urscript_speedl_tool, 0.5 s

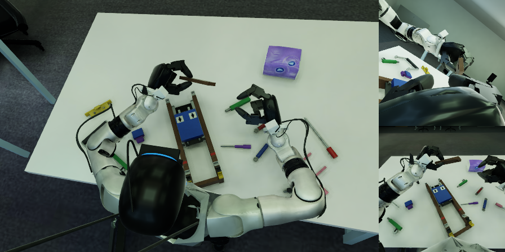R 44 699 421, -98 -9 19, 21 -57 80, 20, tips -28 72 128, -28 100 122, -56 44 53. L -96 700 517, 92 38 2, 24 -60 76, 9, tips 21 75 120, 26 95 121, 53 40 49. Camera 902, -12 88 45, 99 14 0

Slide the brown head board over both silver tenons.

speedl(in_tool([-0.040, -0.031, -0.148, 0.33, -1.15, 0.44]), a=5) # right
rq_move(181) # right
set_thumb([0.000, 0.000, 0.000]) # right
set_index([0.000, 0.000, 0.000]) # right
set_middle([0.000, 0.000, 0.000]) # right
speedl(in_tool([0.221, -0.022, -0.005, 0.03, 0.76, -0.83]), a=5) # left
rq_move(255) # left
set_thumb([0.000, 0.000, 0.000]) # left
set_index([0.000, 0.000, 0.000]) # left
set_middle([0.000, 0.000, 0.000]) # left
